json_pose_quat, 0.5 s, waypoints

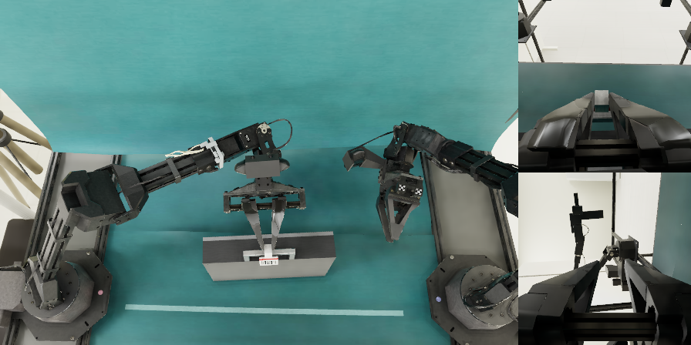R 95 -240 240, -96 23 -16, 17 1 -99, 24. L 62 0 270, -96 -6 -28, -6 100 -2, 13. Camera -147 -4 1031, 42 3 -91, 2 -100 -2
{"right": {"position": [0.095, -0.240, 0.240], "rotation": [0.518, -0.586, -0.488, 0.387], "gripper": 0.024}, "left": {"position": [0.062, 0.000, 0.270], "rotation": [0.601, 0.019, -0.799, 0.024], "gripper": 0.013}}

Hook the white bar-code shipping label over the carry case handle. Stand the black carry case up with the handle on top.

{"left": {"position": [0.067, -0.001, 0.258], "rotation": [0.603, 0.026, -0.797, 0.019], "gripper": 0.000}}
